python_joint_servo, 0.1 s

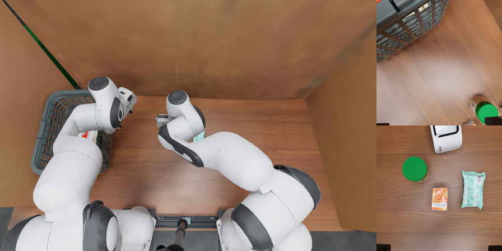R joints 11 1 24 -130 0 131 79, 425 46 278, -1 0 -100, 1 -100 0, 78. L joints -3 -15 10 -140 0 124 -11, 444 300 323, -1 -4 -100, 88 -47 1, 77. Camera 63 11 1179, 38 -1 -92, 2 -100 2
right.servo_j([0.184, 0.018, 0.416, -2.271, -0.003, 2.280, 1.387])
right.gripper.move(0.078)
left.servo_j([-0.057, -0.256, 0.175, -2.441, 0.008, 2.173, -0.189])
left.gripper.move(0.077)

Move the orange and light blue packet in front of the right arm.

right.servo_j([0.192, 0.151, 0.410, -2.315, -0.092, 2.452, 1.455])
left.servo_j([-0.027, -0.323, 0.186, -2.449, 0.072, 2.128, -0.159])
left.gripper.move(0.078)
